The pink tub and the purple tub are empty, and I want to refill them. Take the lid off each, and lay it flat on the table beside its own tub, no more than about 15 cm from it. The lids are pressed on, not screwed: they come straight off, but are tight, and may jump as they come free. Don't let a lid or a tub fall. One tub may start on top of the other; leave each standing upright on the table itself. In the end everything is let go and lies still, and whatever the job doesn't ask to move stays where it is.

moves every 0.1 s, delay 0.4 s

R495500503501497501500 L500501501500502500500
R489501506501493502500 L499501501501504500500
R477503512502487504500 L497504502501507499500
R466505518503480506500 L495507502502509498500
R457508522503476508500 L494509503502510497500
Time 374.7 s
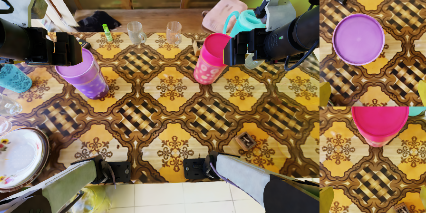C568 R559574312498590544600499507094 L439570309499587549600501502094

R454509523504474509500 L494508504503512497500
R466506517503481507500 L498503504504510498500
R465505517504481507500 L498504504504511498500
R462505517505479507500 L498506504504512497500
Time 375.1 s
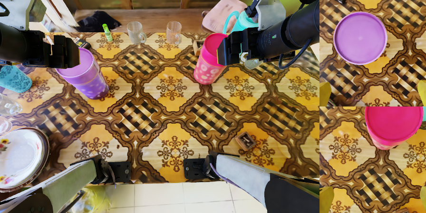C568 R553575314490589544598502518094 L437572309500588548600500499094

R467504514504482506500 L498505503503509497500
R464506514504481507500 L497505504504510497500
R461507515504479507500 L497506504504511497500
R467505513504482506500 L497506504504510497500
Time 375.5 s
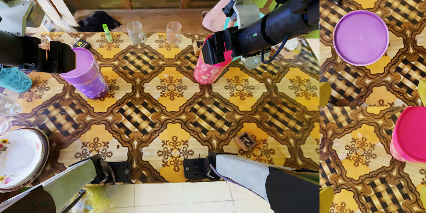C568 R545577318478588542594507534094 L435573308504587549600499493094

R463507513503481507500 L497506503504511496500
R461507513504480508500 L497506503505512496500
R465505510504482507500 L498505503504510496500
R462507511504481508500 L498507503505510496500
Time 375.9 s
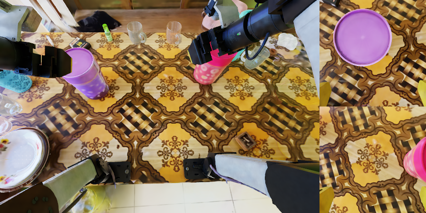C568 R534579322465586538584511552094 L431576308509586550599498486094

R459507511505480509500 L498507503506511496500
R464506509504482508500 L498506502505510496500
R461508509504481508500 L497506503506511496500
R458508509505480509500 L496506503507512496500
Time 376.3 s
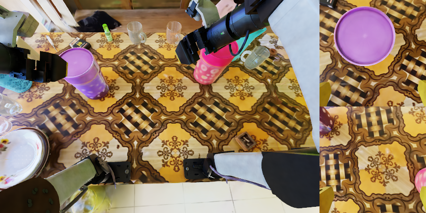C568 R524582326455583533574514566094 L429578308514585551598496479094

R463506507505482508500 L497506502506510496500
R460507507505481509500 L497507502507510495500
R458508507506480510500 L497507503508512495500
R463506506505482509500 L497506502507510495500
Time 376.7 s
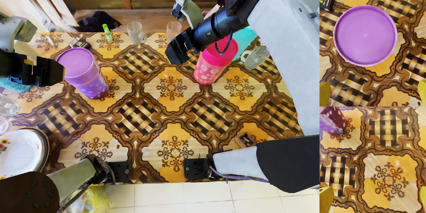C568 R515585329446579527562516577094 L426580308519583552596495472094

R459508506505481510500 L497507503508511496500
R458507506506480510500 L497508502509511495500
R462504505506482510500 L498507502508510495500
R459504505507481511500 L496509503509510495500
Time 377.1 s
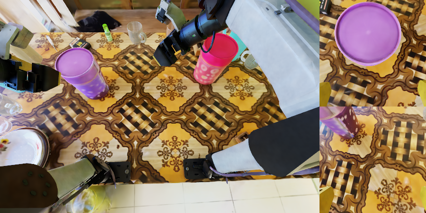C568 R504588331437575520547516587094 L423583307524581553594494466094

R457502505508481512500 L496511503510511496500
R461500505508483512500 L497509503509510496500
R458503504508482512500 L496511503510510496500
R457504503509481513500 L495512504511511496500
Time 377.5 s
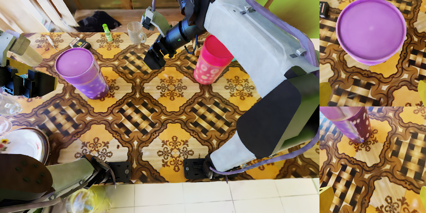C568 R495594332431572511533517593094 L420586307529579554591494460094

R461502503508483512500 L496511502510509495500
R459505501508482513500 L496514503511509495500
R460504501508482513500 L497515503511510496500
R462504501507483513500 L498514503510509496500
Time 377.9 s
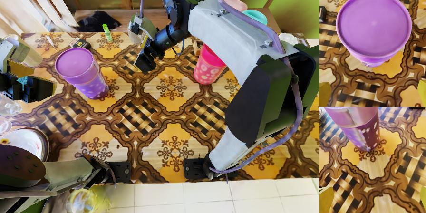C568 R484598333425566502516514598094 L416591307535575556587496451094

R466504499506485512500 L498513503509508496500
R471503498505487511500 L501511502509507496500
R476500498505489510500 L502509501508505495500
R478498499504491509500 L503507501507504495500
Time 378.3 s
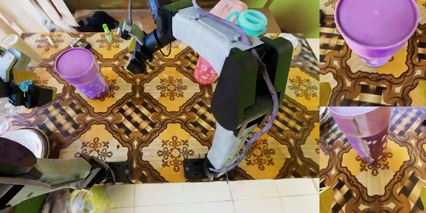C568 R473603334420560494500509600094 L413598307540571557583498444094

R481498498503492508500 L503505502506503495500
R483498498503493507500 L503504502506503494500
R485499498502493506500 L504504501504502493500
R486500498501494505500 L504504500503501493500
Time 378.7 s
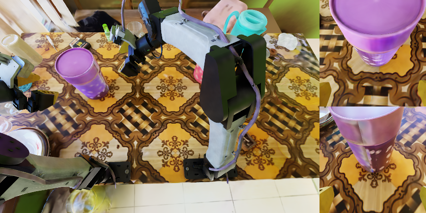C568 R466606334417555488489505599094 L411603307543569558580501439094

R486501498500494505500 L505504500503501493500
R488501496500495505500 L506503500503500493500
R490500496500495504500 L506501500503500493500
R492498497500496504500 L506499501503500493500
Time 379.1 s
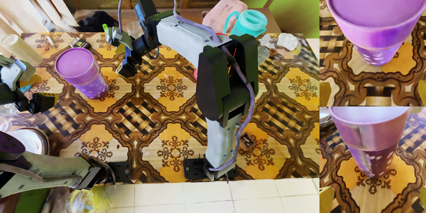C568 R463607334416553486485503599094 L410605307545568558578502437094

R493498497499496504500 L505497501503500493500
R494498497499496504500 L505497501503499493500
R494498497499496504500 L505496501503499493500
R495498497499497503500 L506496500502499494500
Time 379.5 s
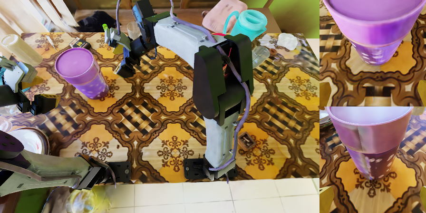C568 R461608334416552485483502599094 L410607307546568558577502437094

R496498498 L505498500501500495500
R498498499 L504499499500500497500
L502500499
hold
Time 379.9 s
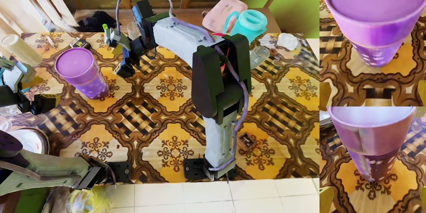C568 R460608334415550483481502598094 L410607307547565559578501437094

hold
hold
hold
hold
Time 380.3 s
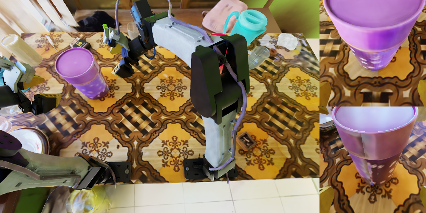C568 R459608334415549481479502598094 L411606307550563560578499437094

hold
R491505501501501499500 L502506509500508501500
R481510501501502500500 L504511517500515501500
R469516499 L506517529500520501500
R462520497501503499500 L510518535501523502500
R461520496500503498500 L517514533501518503500
R462518496499504498500 L522511530500512503500
R468509495500502500500 L524503521500507501500
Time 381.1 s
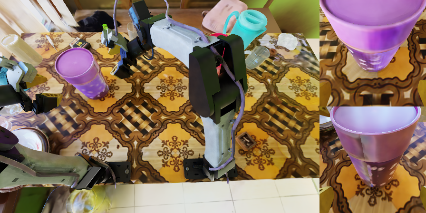C568 R456609333414548481479501598094 L412609310555562556573497432094

R472499494501501502500 L522499516500504499500
R477489491502498504500 L519496509500502496500
R476486484502495506500 L521493506501502494500
R477484482502493507500 L523490505501503493500
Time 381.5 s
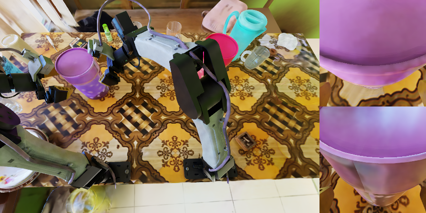C568 R444615329416549478476503597094 L418613320564562545559498419094

R477481480503492508500 L524488505501503493500
R479476480503492508500 L523483505501503493500
R481471480504492508500 L524478504502503494500
R491469479505493508500 L530478500502503495500
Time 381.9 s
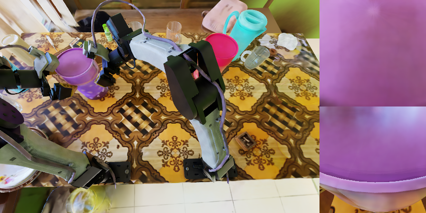C568 R441616329415549479478504598094 L420614322565562545558497419094

R501469477505494509500 L535477496503504496500
R514470471505495509500 L546480490503504496500
R523470466506496509500 L553483487503505496500
R524471468506495509500 L552486487502505495500
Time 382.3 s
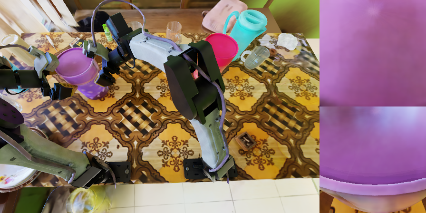C568 R441616329416549479479505598094 L420614322565561545559497419094

R523472469507495510500 L550488487502504495500
R523472470507495510500 L549489487502504495500
R526473468507495511500 L551489485502504495500
R514473474506494511500 L540489491502503494500
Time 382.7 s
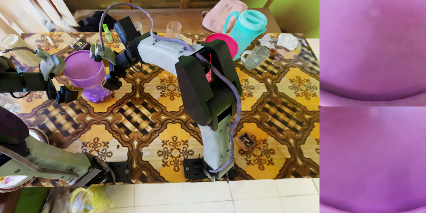C568 R449616324416550481481506598095 L430611317565562544557498418095

R514474474506494511500 L538489491502503494500
R517475473506494511500 L540490490502503494500
R526475468506495510500 L548490485501503494500
R517475473505494510500 L539489489501502493500
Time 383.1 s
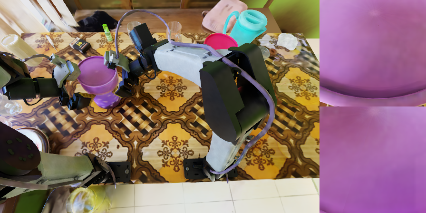C568 R461615317416551483484507599095 L441611311566562542555498416095

R516476473505493510500 L537489490501502493500
R518477472505494510500 L538490489501502493500
R527479466504494510500 L546491485500503493500
R517477471504494510500 L537489489500502493500
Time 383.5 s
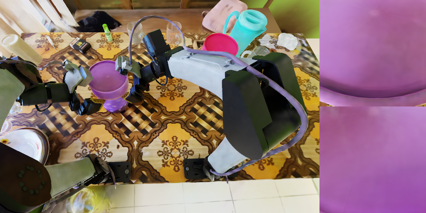C568 R469616313415551485486506599095 L449611308567562541553499415095

R517478471504493510500 L535489490500502494500
R519480470503494510500 L537491489500502494500
R528482464503494510500 L544491485500502494500
R517480470503493510500 L534490490500501494500
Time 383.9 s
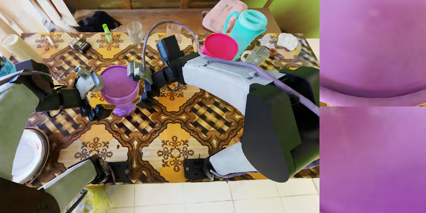C568 R480615307415552487489505599095 L460610302568562540551499414095

R517480471503494511500 L534488492502501495500
R520482471504495511500 L537489491502502495500
R522483469503495511500 L539489489502503495500
R521484472504496511500 L539490489504504494500
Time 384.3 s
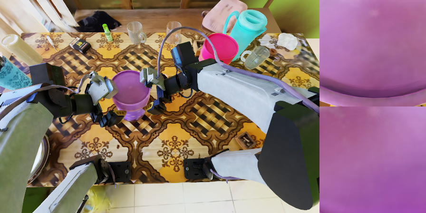C568 R490615302415552489491506599095 L470610297569562538549499413095

R518488476504496511500 L538493490505505494500
R512495480503497510500 L531500491504506495500
R504498485503497510500 L523503493503506495500
R500501488502497506500 L513507493500505497500
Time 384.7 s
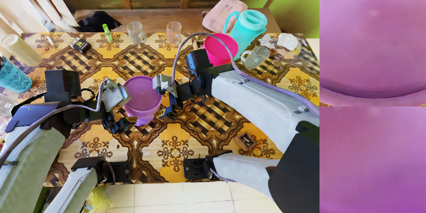C568 R499615296415552491493506600095 L479610292569562537548499412095

R501504489502497503500 L507513490497504500500
R509504489500497501500 L499512485497505501500
R518504489 L492508482499507501500
R516503491 L493501486502507500500
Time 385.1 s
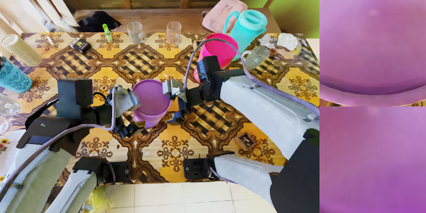C568 R505616294414550493494503600095 L485611290570561539547503412095

R511497493495499501500 L494494496509511498500
R505492493492498501500 L497489503516516496500
R504490495488498501500 L497486510520519494500
R503490493486498502500 L498482513522521494500
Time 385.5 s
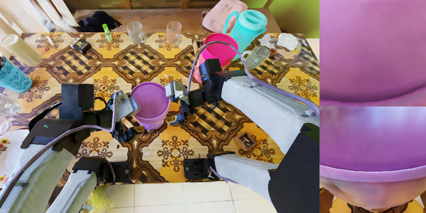C568 R508617293413549493492501600095 L484615286570563534545498411095

R503492491489499502500 L501480512521518496500
R502492490489499502500 L501480511521517495500
R502492491489499501500 L501482510520516495500
R501492493490500501500 L500484510516513495500
